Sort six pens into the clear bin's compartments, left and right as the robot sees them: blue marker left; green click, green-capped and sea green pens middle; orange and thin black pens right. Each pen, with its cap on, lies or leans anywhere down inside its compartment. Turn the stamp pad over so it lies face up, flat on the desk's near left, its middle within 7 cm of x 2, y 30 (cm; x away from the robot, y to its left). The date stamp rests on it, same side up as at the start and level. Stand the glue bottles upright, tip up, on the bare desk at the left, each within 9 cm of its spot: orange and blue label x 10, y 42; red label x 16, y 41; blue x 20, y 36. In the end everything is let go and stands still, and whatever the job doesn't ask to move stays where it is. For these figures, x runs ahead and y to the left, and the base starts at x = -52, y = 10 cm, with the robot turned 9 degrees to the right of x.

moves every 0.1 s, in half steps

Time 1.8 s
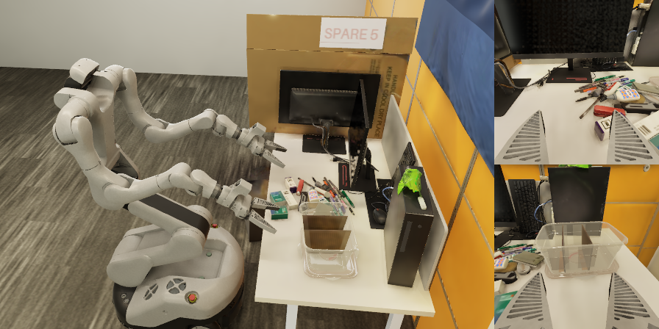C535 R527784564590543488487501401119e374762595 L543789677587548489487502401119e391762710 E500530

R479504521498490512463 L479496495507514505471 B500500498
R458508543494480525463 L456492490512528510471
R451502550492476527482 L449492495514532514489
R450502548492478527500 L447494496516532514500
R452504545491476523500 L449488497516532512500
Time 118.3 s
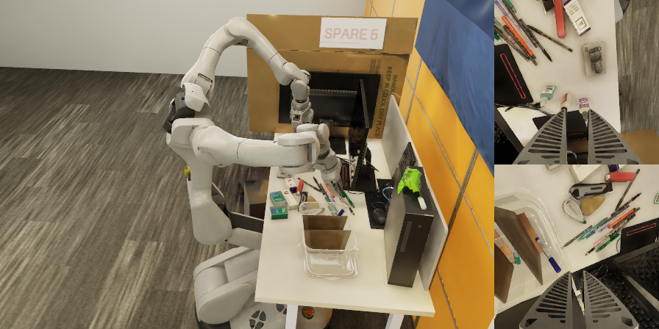C535 R590770588537591519534468588019e531674493 L562768697512594533406500533037e488635686 E500530

R514520519517522526500
R514520521517520526500
R512520521517520528500
R514520521517520528500
R514520521517520528500
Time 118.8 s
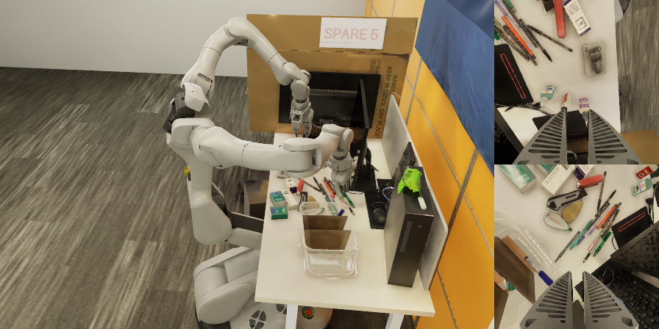C535 R595774593520594528558466574019e535680497 L562768697512594533406500533037e488635686 E500530

R512518523517520528500
R512520523517520528500
R512522523517520528500
R513526523517520526500
R515528526519520526500
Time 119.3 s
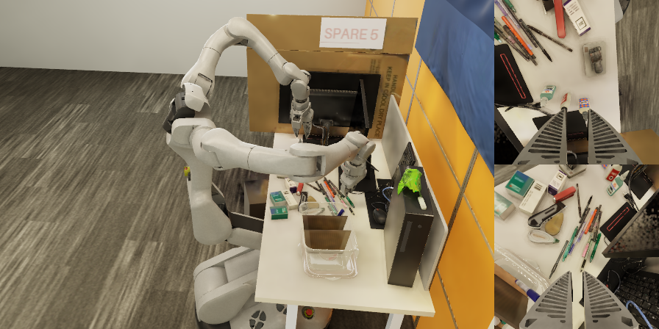C535 R601778598505591541578471555019e539688502 L562768697512594533406500533037e488635686 E500530

R516536530519520526500
R520542533519520525500
R521552537522520521500
R522558539523520519500
R512546529514512513500
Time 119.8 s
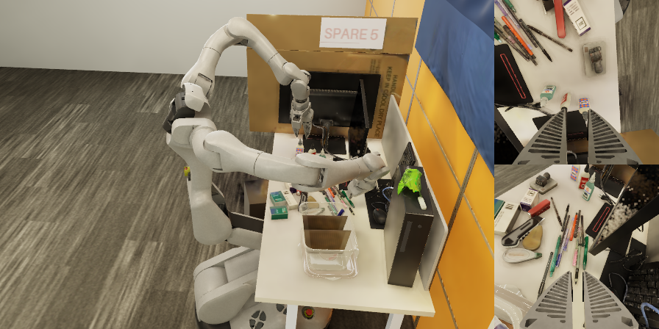C535 R608788605498583556591478536019e541701508 L562768697512594533406500533037e488635686 E500530

R514546532512510511500
R522548541518514510500e499566535
R518556539518514510500e497572534
R503544523510508508500
R499534524505504505500
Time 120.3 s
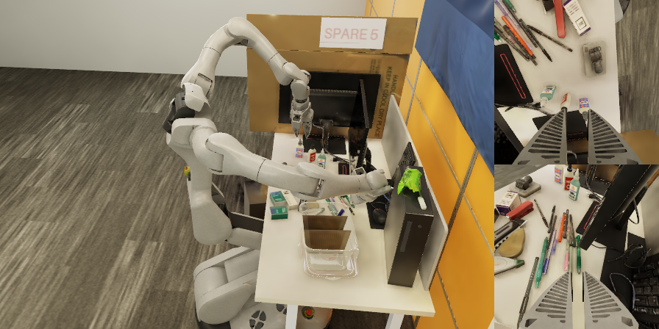C535 R613799611499576565595481524019e542713515 L562768697512594533406500533037e488635686 E500530

R502524531505504503500
R500524531505504503500
R499520526505502503500
R499516524
R495512522503500503500
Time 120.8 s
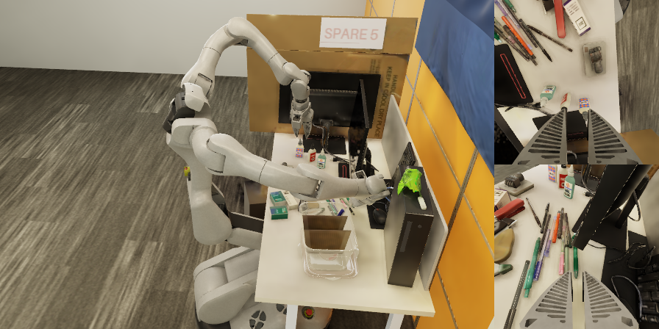C535 R615804616500575566596481521019e542718521 L562768697512594533406500533037e488635686 E500530

R494508519
R497508516503502503500
R496506518
R496506518
R499504516504500501500
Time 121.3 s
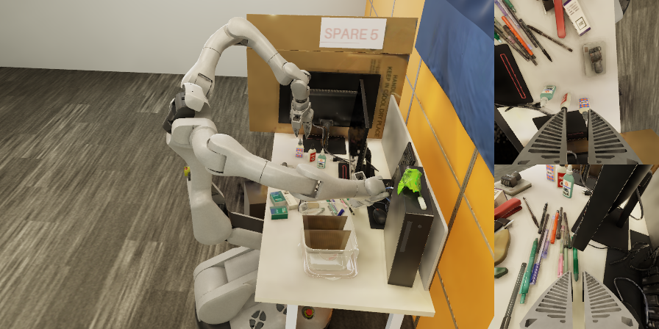C535 R615807618500574567596482520019e541720523 L562768697512594533406500533037e488635686 E500530

R498500512
R494498509
R494496509
R496496509
R496496507
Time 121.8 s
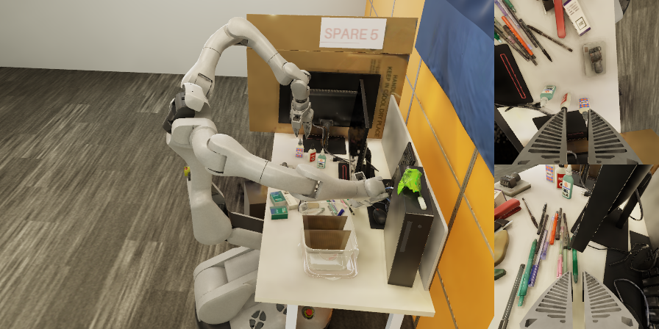C535 R615807619500574568596482520019e541721524 L562768697512594533406500533037e488635686 E500530

R497498505
R497498503
hold
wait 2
R498508512503496497500
R496512520505494495500
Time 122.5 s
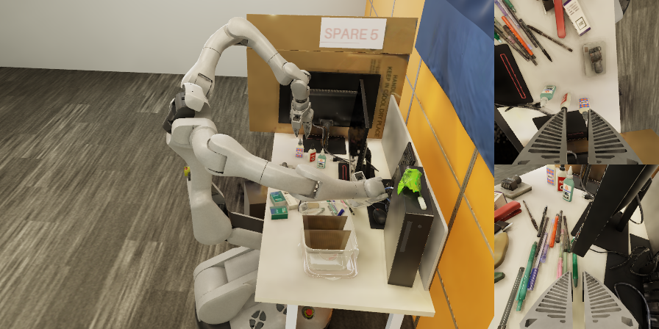C535 R614807621499572569596481521019e541722525 L562768697512594533406500533037e488635686 E500530

R496516518503494495500
R498514512501494494500
R499512512501496494500
R500512510501496496500
R500512508
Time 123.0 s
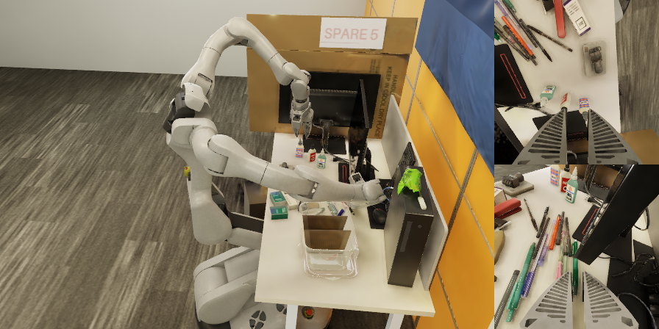C535 R614809625499570571594477524019e540725529 L562768697512594533406500533037e488635686 E500530

R498512508
R498512508
R499510504
R500508500
R501504496
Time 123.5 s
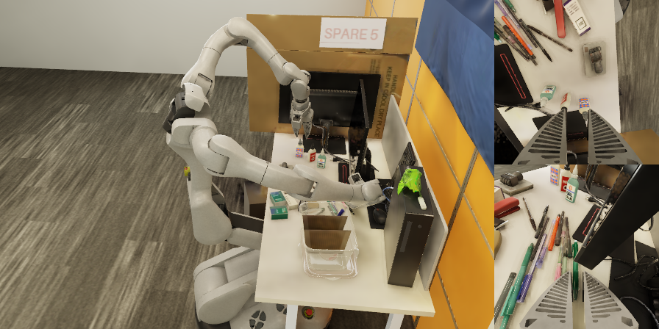C535 R614811626499570571594477524019e540727533 L562768697512594533406500533037e488635686 E500530

R499504496
R499504496
R503504495
R503504495
hold
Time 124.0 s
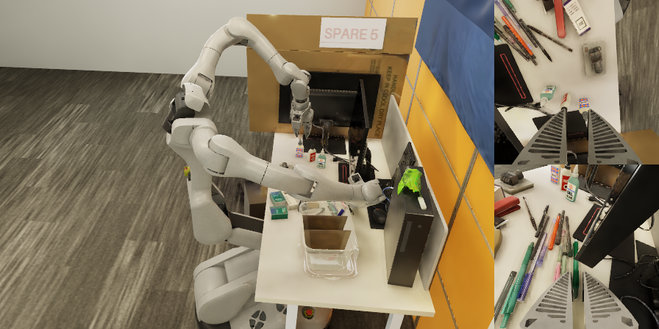C535 R614811626499571571594477525019e540727532 L562768697512594533406500533037e488635686 E500530

hold
R500502500500500498492
R500502500500500498492
R500500498500500500490
R501502496500500500492
R500500500500500500494
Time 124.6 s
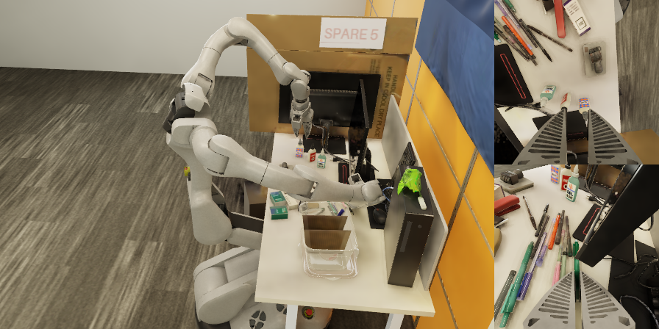C535 R614811626499570571594476525007e540727531 L562768697512594533406500533037e488635686 E500530

R498500502500500500495
R498500502500500500495
R501482484
R500464469
R503442458
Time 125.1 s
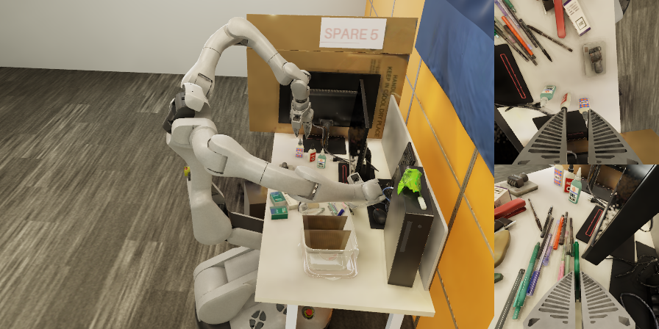C535 R612808622498571571594476526007e540724525 L562768697512594533406500533037e488635686 E500530

R500432453
R505452468
R508478490
R504492501
R502494502
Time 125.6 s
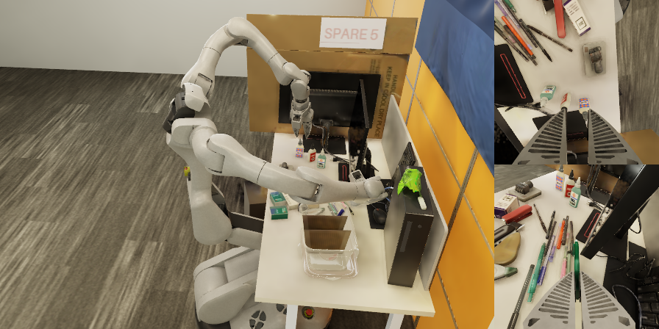C535 R612801617499571571594476526007e540718517 L562768697512594533406500533037e488635686 E500530

R503494503
R503494503
R503496503
hold
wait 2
R475464482485494501493
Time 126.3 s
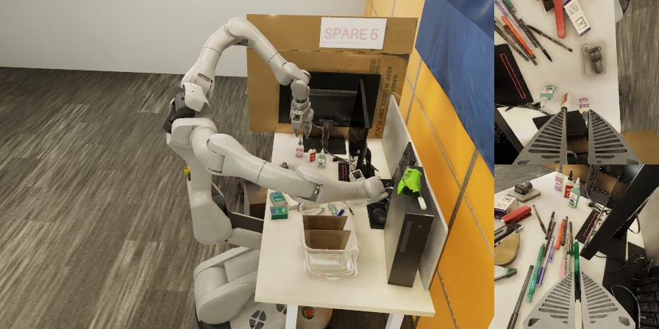C535 R611800617498572569594477526007e541716516 L562768697512594533406500533037e488635686 E500530

R448432464471490502493
R444408453465488499494
R445406452465486499494
R445406452465486501494
R444408453465488501494
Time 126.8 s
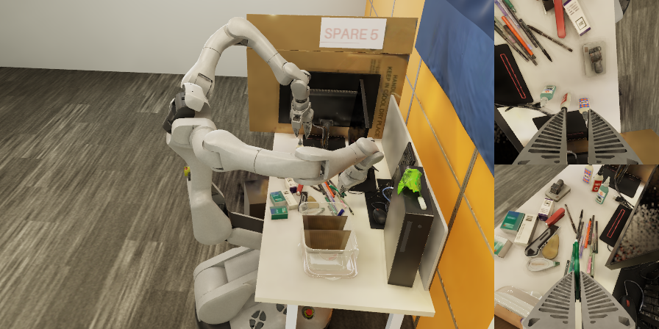C535 R595780606489589545591490541007e543693509 L562768697512594533406500533037e488635686 E500530

R448412446466486495494e499422496
R452418437467484493494e493422492
R466434438475486491494
R483450437483486486494
R485460435484488486494
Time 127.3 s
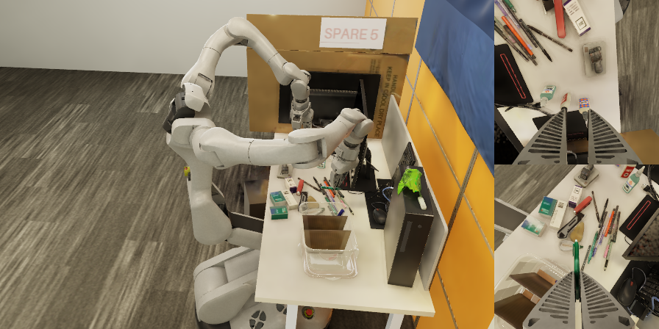C535 R585764591492597522584495554007e540677505 L562768697512594533406500533037e488635686 E500530

R492474460490494492494
R497480456492492488494e475458474
R498484434491486484494e462454457
R501464437492484480494
R504474462497490487494
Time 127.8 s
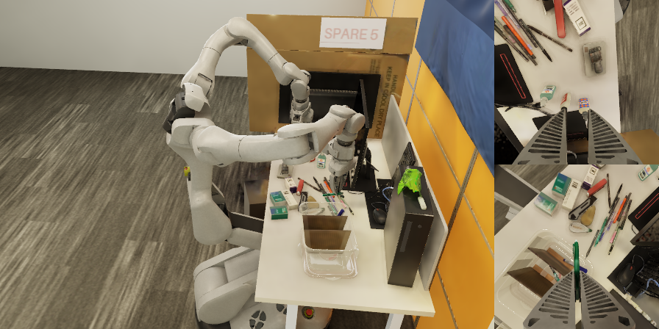C535 R584759577502599514578490561007e532669497 L562768697512594533406500533037e488635686 E500530

R501482457496490489494
R499486436491486484494e456478456
R496478432492484482494e445476450
R504474464497488485494
R502478462497488487494
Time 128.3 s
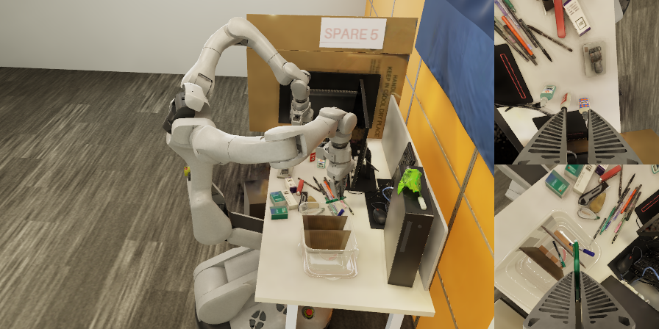C535 R583756564512599509571485569007e523666487 L562768697512594533406500533037e488635686 E500530

R501484439493484484494
R496480432492484482494e435500449
R496484460496490489494e455482472
R506504481497482495494
R504542472491474502494
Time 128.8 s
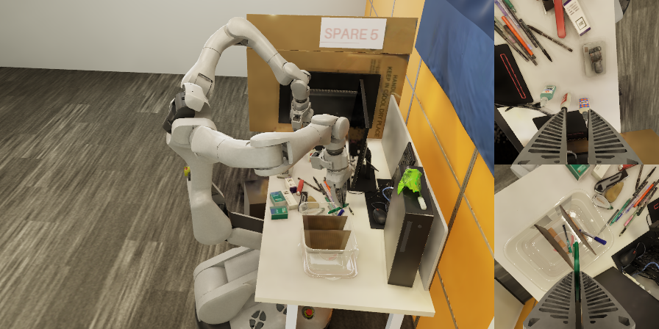C535 R583756551520598505559484579007e515665480 L562768697512594533406500533037e488635686 E500530

R501540478493482503494
R496550501496486509494e522480521
R498564518496486518494e544474542
R497562516494486517494
R494568517496486518494
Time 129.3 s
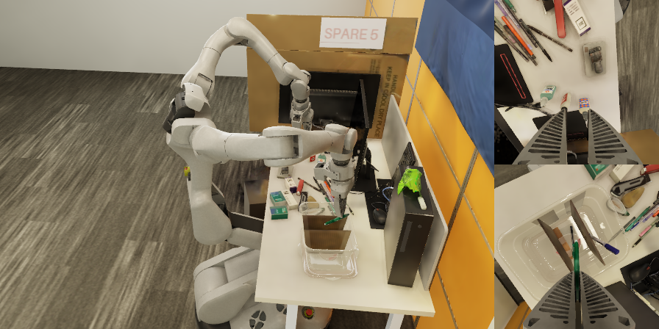C535 R584769553510599504551492586006e521664486 L562768697512594533406500533037e488635686 E500530

R493572523496486520494
R492566519496488520494e552508552
R491560514497488516494e545510548
R494552511495490513494
R490546510498492512494
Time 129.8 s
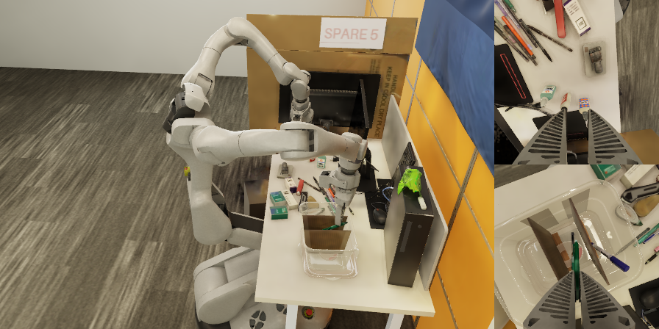C535 R585782557497600502544500590006e532667497 L562768697512594533406500533037e488635686 E500530

R492538510498492510494
R492530509498494508494
R493524505499496504494
R491520502
R496518501e506498511
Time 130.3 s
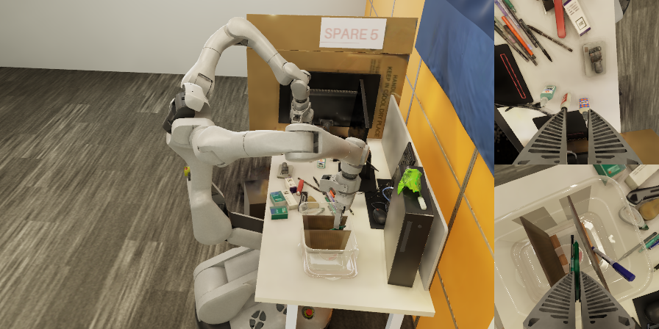C535 R584788558494600501542502591006e535670500 L562768697512594533406500533037e488635686 E500530

R497520497e508496512
R496514499
R496512501
R496514499
R495512497
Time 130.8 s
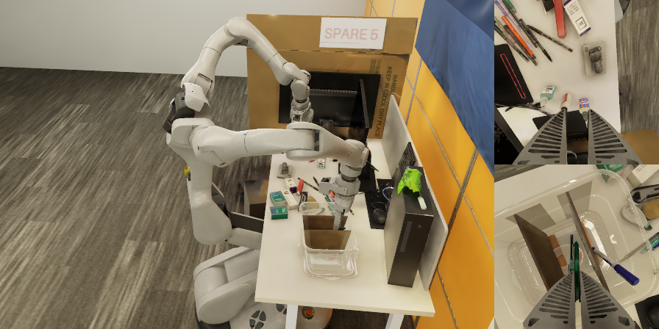C535 R584790559494600501541501591006e536670502 L562768697512594533406500533037e488635686 E500530

R495508495
R497506495
R497506495
R497506497
R497506497
R497504497
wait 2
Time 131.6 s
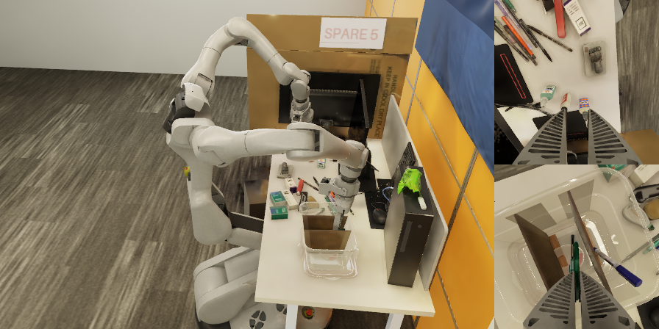C535 R584791558494600501541502591006e536670502 L562768697512594533406500533037e488635686 E500530

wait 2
R498500500500500502514
R500500500500500502508
R500498500500500500506
hold
R502498502
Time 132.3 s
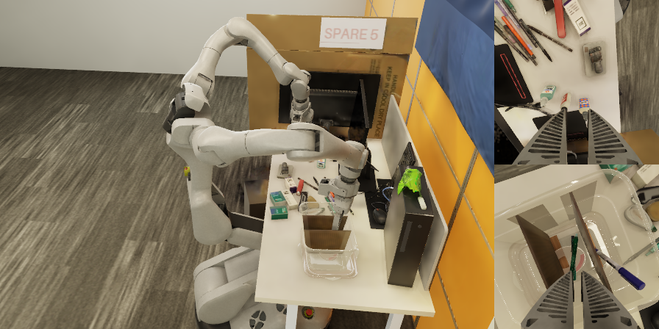C535 R583792558493600500541503591014e536670502 L562768697512594533406500533037e488635686 E500530

R506496501
R506452509498502502500
R504408519493504503500
R509418543498508502500
R513448556500512498500
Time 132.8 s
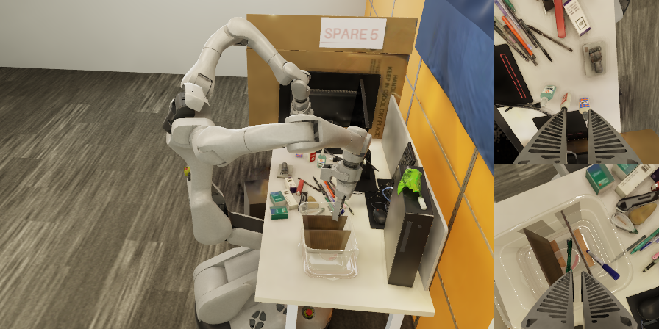C535 R583779563490600499544505590014e537666505 L562768697512594533406500533037e488635686 E500530

R511464555500514498500
R511480562504516499500e510476541
R512496568507518497500e512482541
R516502569505518495500
R509502545503510497500
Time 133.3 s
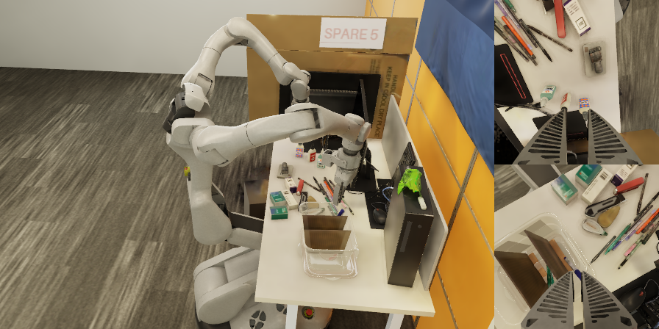C535 R586775580493600505558500582014e540662515 L562768697512594533406500533037e488635686 E500530

R505508542502510498500
R505508562506516499500
R507508573507518497500
R505508542502510498500
R503508542502510498500
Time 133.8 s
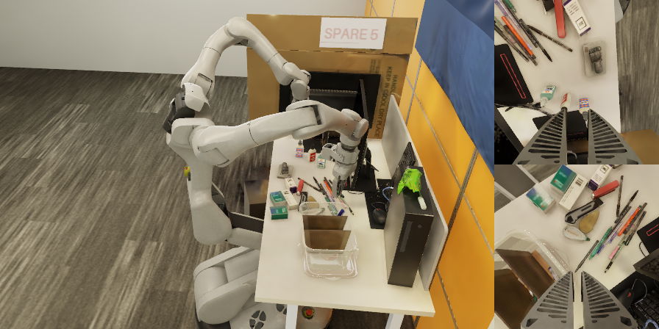C535 R588775593496599510567496574014e542663521 L562768697512594533406500533037e488635686 E500530

R505508562506516499500
R507510573506518499500
R505510542504512499500
R503510542504512499500
R504508560506516499500
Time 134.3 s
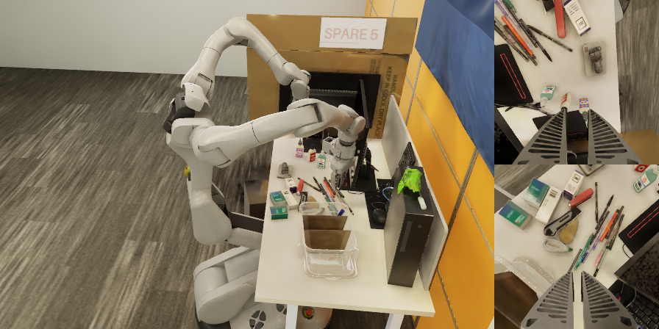C535 R590776607499599516576491564014e544665528 L562768697512594533406500533037e488635686 E500530

R507510573507518497500
R503510544502510498500
R501510543502510498500
R505508562506516499500
R505510571506518499500e509534543
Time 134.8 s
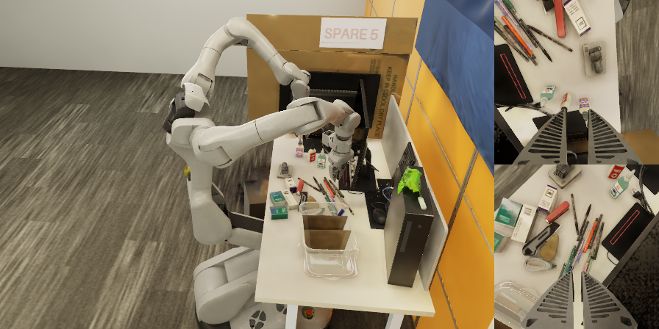C535 R592777623503598521584486553014e545668537 L562768697512594533406500533037e488635686 E500530

R503512542502512498500
R502518539502512500500
R506516560506516499500
R505518573509516498500
R500514541504510499500
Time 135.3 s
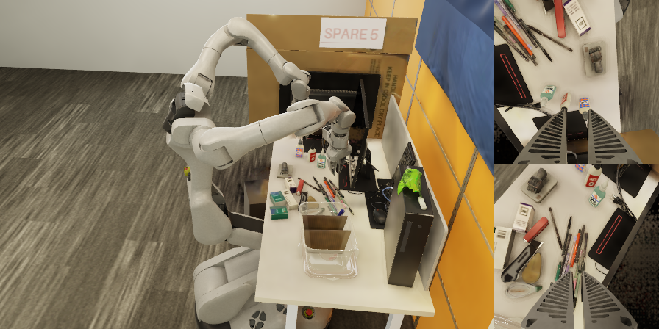C535 R594779636508596525589482542014e546675547 L562768697512594533406500533037e488635686 E500530

R500526537504508501500
R507536553506510501500
R504548560506510501500
R501558551506506501500
R501568543506504501500
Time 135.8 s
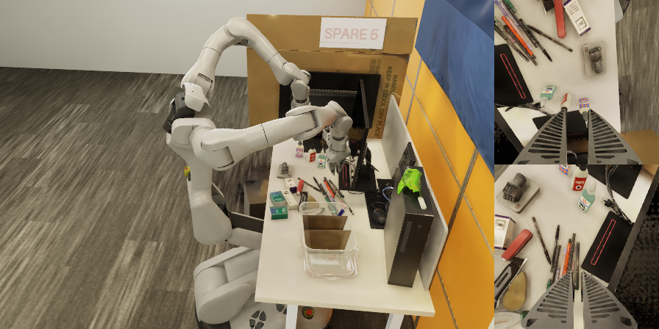C535 R597788648510595529592480533014e546685555 L562768697512594533406500533037e488635686 E500530

R502566539
R498544528504500501500
R496538520e496544511
R500538518e493544513
R496542511
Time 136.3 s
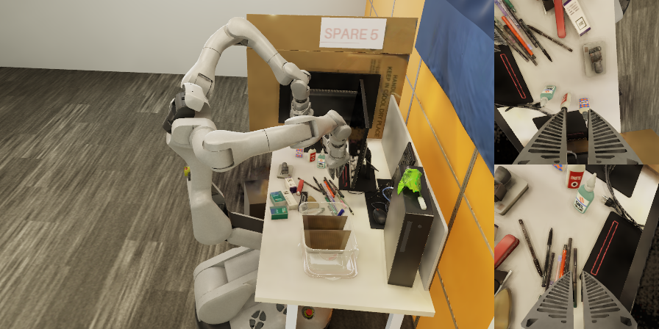C535 R599798654511594532592479532014e544696560 L562768697512594533406500533037e488635686 E500530

R496534511
R496528507
R495524505502498500500
R497520505
R499520504
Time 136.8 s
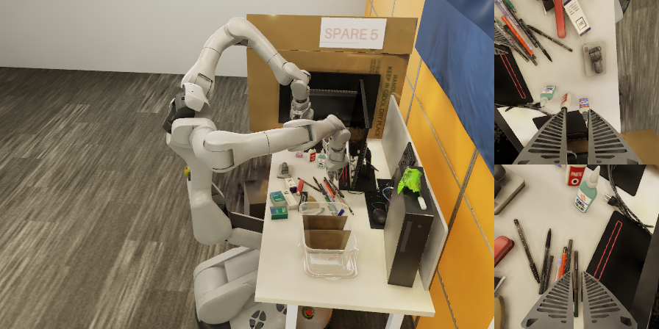C535 R599803656510594533592479532014e543701563 L562768697512594533406500533037e488635686 E500530

R499518504
R495518503
R497516503
R496512501
R496508501
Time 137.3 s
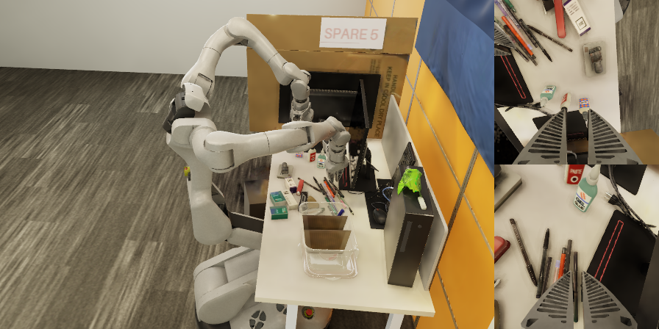C535 R599805657510594533593479531014e542703564 L562768697512594533406500533037e488635686 E500530

R496506499
R496506499
R496506499
R496506499
R496506499
R498504500
hold
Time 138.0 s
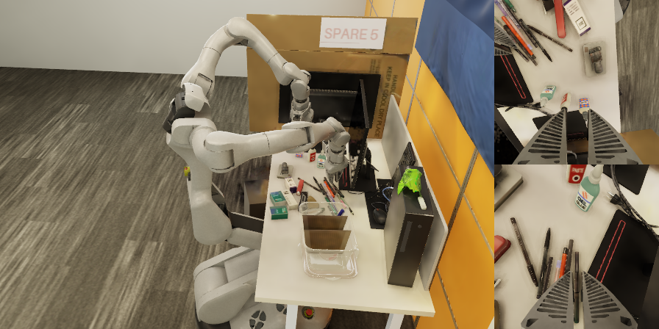C535 R599806657510594533592479532014e542704564 L562768697512594533406500533037e488635686 E500530

hold
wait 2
R503510503
R503518505498502498500
R501520506
R503516505
